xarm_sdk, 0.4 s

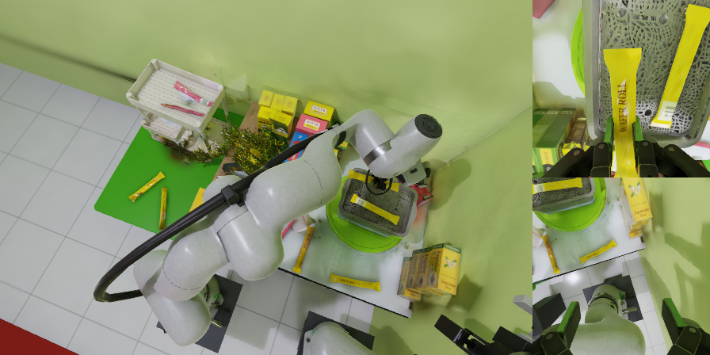R 149 -369 506, 25 -7 -97, -26 -96 0, 91. L 547 -206 232, -1 0 -100, -100 -4 1, 23. Camera 107 26 1134, 33 12 -93, 34 -94 0
right.set_servo_cartesian([149.1, -368.8, 506.4, 179.9, -15.2, -15.3])
right.set_gripper_position(850)
left.set_servo_cartesian([546.7, -206.4, 231.5, 179.3, 0.3, -87.8])
left.set_gripper_position(219)

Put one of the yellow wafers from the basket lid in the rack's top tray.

right.set_servo_cartesian([149.1, -368.9, 506.4, 179.9, -15.1, -15.2])
left.set_servo_cartesian([548.6, -119.9, 245.2, 180.3, -0.2, -88.3])
left.set_gripper_position(220)
